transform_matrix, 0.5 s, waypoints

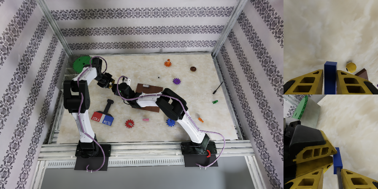R 396 192 75, 71 58 -39, 16 -67 -72, 20. L 427 223 61, 21 -38 -90, 71 -57 41, 14. Camera -177 22 957, 50 0 -87, -2 -100 -1
right matrix: 0.684 0.158 0.712 0.396 -0.453 -0.673 0.585 0.192 0.571 -0.723 -0.389 0.075; gripper: 0.020
left matrix: 0.669 0.714 0.207 0.427 0.727 -0.570 -0.383 0.223 -0.156 0.407 -0.900 0.061; gripper: 0.014

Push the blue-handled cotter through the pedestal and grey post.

right matrix: 0.695 0.159 0.701 0.407 -0.447 -0.668 0.595 0.200 0.563 -0.727 -0.393 0.062; gripper: 0.007
left matrix: 0.671 0.714 0.202 0.425 0.724 -0.571 -0.387 0.221 -0.161 0.406 -0.900 0.061; gripper: 0.000
